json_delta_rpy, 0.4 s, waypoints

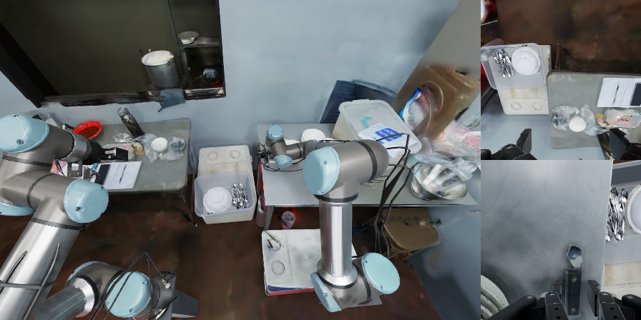R 654 -156 25, 27 -2 -96, 6 100 0, 33. L 371 457 435, 49 -1 -87, 0 100 -2, 88. Camera -97 50 971, 62 -3 -78, -7 -100 -1

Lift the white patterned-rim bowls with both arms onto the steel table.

{"right": {"position": {"x": -8.4, "y": 25.1, "z": 61.3}, "grip": 0.58}}
